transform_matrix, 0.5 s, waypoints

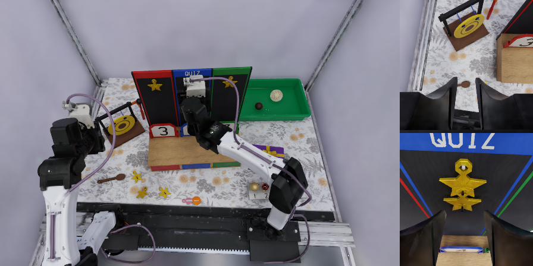R 408 19 324, 98 10 -14, 11 -99 4, 58. L 226 338 304, 81 12 -58, 14 -99 -1, 28. Camera -148 -20 999, 51 1 -86, 4 -100 1
right matrix: 0.135 0.111 0.985 0.408 0.060 -0.993 0.104 0.019 0.989 0.045 -0.141 0.324; gripper: 0.058
left matrix: 0.571 0.141 0.808 0.226 0.077 -0.990 0.118 0.338 0.817 -0.005 -0.577 0.304; gripper: 0.028

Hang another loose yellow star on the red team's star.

right matrix: 0.136 0.110 0.985 0.366 0.058 -0.993 0.103 0.012 0.989 0.043 -0.141 0.330; gripper: 0.059
left matrix: 0.723 0.279 0.632 0.218 0.237 -0.959 0.152 0.315 0.649 0.040 -0.760 0.237; gripper: 0.034
